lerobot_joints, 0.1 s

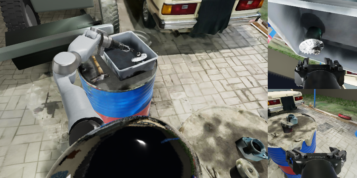R joints -143 49 112 120 55 -31 -49, 297 -474 168, 77 30 -57, 36 -93 -1, 102. L joints 140 3 -86 -39 93 -23 -56, 521 775 152, 83 -19 -53, 4 96 -29, 55. Camera -20 -39 866, 37 54 -75, 83 -56 0
{"right_j1.pos": -143.5, "right_j2.pos": 48.7, "right_j3.pos": 111.8, "right_j4.pos": 120.2, "right_j5.pos": 55.2, "right_j6.pos": -30.5, "right_j7.pos": -49.2, "right_grip.pos": 100, "left_j1.pos": 140.4, "left_j2.pos": 2.6, "left_j3.pos": -86.1, "left_j4.pos": -38.8, "left_j5.pos": 93.1, "left_j6.pos": -23.0, "left_j7.pos": -56.0, "left_grip.pos": 54}

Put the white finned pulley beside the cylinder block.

{"right_j1.pos": -143.5, "right_j2.pos": 48.7, "right_j3.pos": 111.8, "right_j4.pos": 120.2, "right_j5.pos": 55.2, "right_j6.pos": -30.5, "right_j7.pos": -49.2, "right_grip.pos": 100, "left_j1.pos": 143.1, "left_j2.pos": 6.2, "left_j3.pos": -84.6, "left_j4.pos": -38.3, "left_j5.pos": 89.8, "left_j6.pos": -25.1, "left_j7.pos": -52.5, "left_grip.pos": 55}
